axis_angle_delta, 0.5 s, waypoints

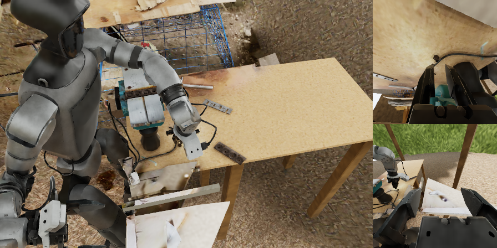R 168 -285 226, 90 36 -25, 36 -93 -5, 80. L 254 88 43, -22 22 -95, -79 -61 4, 20. Camera 394 -490 849, -12 62 -77, 98 18 -1

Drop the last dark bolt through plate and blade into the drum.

right position: 0.0 0.0 0.0; rotation: -0.31 -0.16 0.94 0.1
left position: 1.1 0.3 -0.7; rotation: 0.83 -0.55 -0.07 2.3; gripper: 2.0
